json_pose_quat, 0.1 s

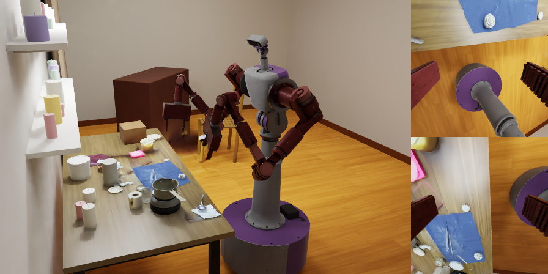R 508 -253 160, 14 1 -99, -99 10 -14, 92. L 469 191 192, 10 -36 -93, -13 -93 35, 92. Base. Head 0 36. Camera 1052 1761 873, -32 -88 -34, -94 35 0
{"right": {"position": [0.508, -0.253, 0.160], "rotation": [0.055, -0.670, 0.739, -0.043], "gripper": 0.092}, "left": {"position": [0.469, 0.191, 0.192], "rotation": [0.181, 0.980, -0.057, 0.062], "gripper": 0.092}, "base": [0.000, 0.000, 0.000], "head": [0.000, 0.628]}

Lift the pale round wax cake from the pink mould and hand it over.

{"right": {"rotation": [0.054, -0.671, 0.739, -0.043]}, "base": [0.010, -0.003, 0.000], "head": [0.000, 0.627]}
